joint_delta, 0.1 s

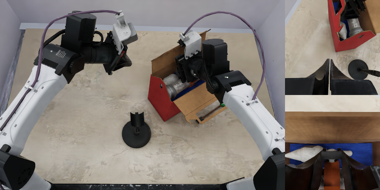R joints 15 92 74 -22 -12 -13, 427 -153 180, 67 41 -62, 54 -84 4, 36. L joints -24 100 101 -38 38 24, 390 36 279, 32 -81 -48, -93 -38 1, 0. Camera 13 10 862, 41 -3 -91, 0 -100 3

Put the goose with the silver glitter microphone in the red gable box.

R505514483476504497484
